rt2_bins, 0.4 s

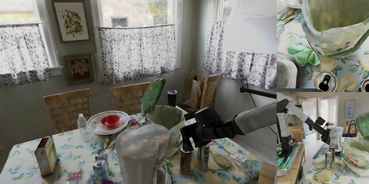R 404 -56 192, 75 -26 -61, -34 -94 -2, 74. Camera 154 550 705, 63 -69 -35, -75 -66 -6

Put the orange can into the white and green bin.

0 128 129 128 127 129 129 1
